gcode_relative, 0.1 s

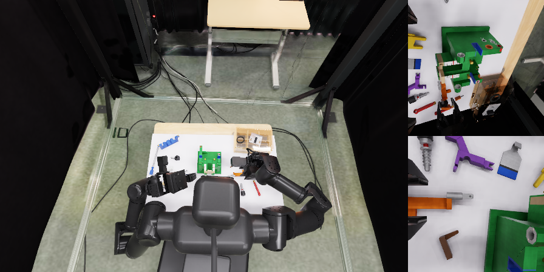R 344 -182 71, -1 28 -96, 100 8 1, 37. L 276 114 192, 49 -63 -60, -16 -74 65, 105. Camera -88 36 1337, 46 1 -89, 3 -100 1

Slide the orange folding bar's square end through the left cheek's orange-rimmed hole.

T1 G91 G1 X0.1 Y-0.2 Z-0.4 A0.0 B0.0 C0.0 S36.4
